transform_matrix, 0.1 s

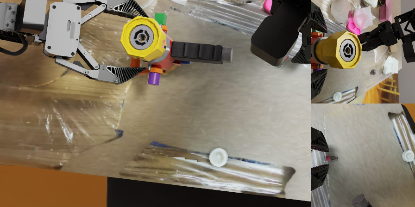R 307 -203 18, -29 19 -94, 54 84 0, 26. L 306 6 106, -8 -86 -51, -100 10 -1, 73. Camera 146 -210 901, 8 25 -96, 2 -97 -25
right matrix: -0.786 0.545 -0.294 0.307 0.511 0.839 0.189 -0.203 0.349 -0.001 -0.937 0.018; gripper: 0.026
left matrix: -0.054 -0.995 -0.079 0.306 -0.504 0.096 -0.858 0.006 0.862 -0.006 -0.507 0.106; gripper: 0.073

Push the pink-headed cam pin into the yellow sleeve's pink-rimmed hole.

right matrix: -0.786 0.545 -0.293 0.308 0.511 0.839 0.189 -0.204 0.349 -0.001 -0.937 0.016; gripper: 0.000
left matrix: -0.049 -0.996 -0.081 0.307 -0.505 0.094 -0.858 0.004 0.862 -0.001 -0.507 0.105; gripper: 0.032
